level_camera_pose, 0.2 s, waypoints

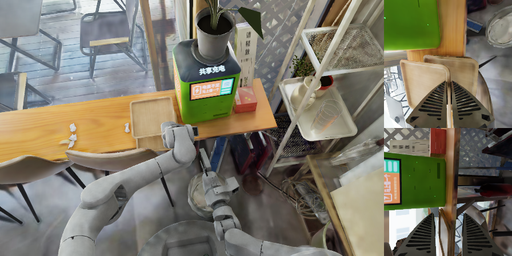R 46 1133 475, -24 29 92, 7 96 -28, 66. L -109 1091 567, -22 85 47, 14 51 -85, 9. Camera 1182, 0 88 48, 100 0 0
R511783369476529592507596472066 L473773392478585547514551415009

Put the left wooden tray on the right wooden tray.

R511783369476529592507596471068 L473773391478585547513551415000
